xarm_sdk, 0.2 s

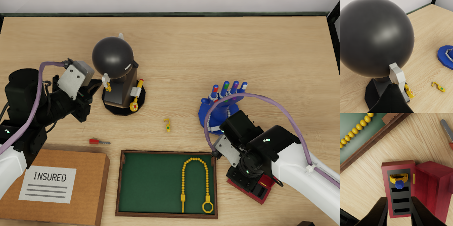R 183 -194 81, 3 -2 -100, 77 -63 4, 24. L 371 163 214, 67 -61 -42, -67 -74 0, 0. Camera 6 -1 871, 40 -1 -92, -1 -100 1
right.set_servo_cartesian([183.0, -194.1, 80.9, 178.0, -0.4, 50.7])
right.set_gripper_position(220)
left.set_servo_cartesian([370.6, 163.0, 213.8, 179.4, -65.4, -41.6])
left.set_gripper_position(0)

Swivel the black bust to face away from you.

right.set_servo_cartesian([183.3, -194.0, 81.1, 178.0, -0.5, 50.7])
right.set_gripper_position(219)
left.set_servo_cartesian([380.8, 160.0, 220.2, 179.5, -67.2, -30.6])
